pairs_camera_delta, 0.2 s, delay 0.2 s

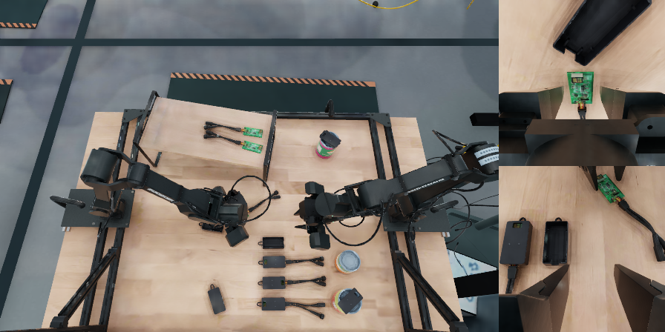R 144 160 943, -65 32 69, 0 -91 42, 33. L -45 166 1039, 38 20 90, -47 -80 37, 44. Camera 1027, 1 -42 -91

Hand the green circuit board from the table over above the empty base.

R: position x=+0 y=+0 z=+0 rotation rx=+0.0 ry=+0.0 rz=+0.0 grip=-1 | L: position x=+3 y=+1 z=+3 rotation rx=+3.4 ry=+5.3 rz=-2.5 grip=+1
